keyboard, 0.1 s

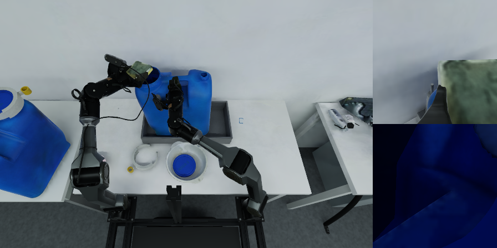R -33 623 581, -2 1 100, -17 -98 1, 18. L -184 573 582, 53 30 79, 84 -9 -53, 72. Camera 996, 2 86 51, 100 -2 0

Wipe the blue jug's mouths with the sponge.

R> x7 L> d15 r1 e2 j1 x11
